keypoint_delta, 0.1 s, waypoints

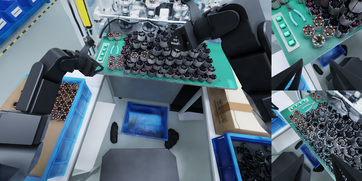R 134 267 350, -44 74 51, 75 -1 66, 53. L -175 421 375, 45 73 51, 76 0 -65, 53. Base. Camera 717, 0 87 50, 100 0 0

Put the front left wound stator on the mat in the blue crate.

R499499501498502495504501502 L499500498506498500499499506 B507498499
